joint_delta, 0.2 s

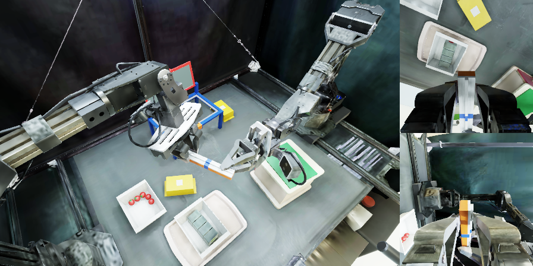R joints 10 8 32 9 -41 -96, -75 73 262, -9 100 0, 0 0 100, 17. L joints 9 -4 4 -14 86 -107, 1 116 266, -22 -10 -97, 44 -90 -1, 19. Camera -246 265 681, 53 -38 -76, -59 -81 0

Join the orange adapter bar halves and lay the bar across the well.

R499499499516501488523 L506500499495497509481
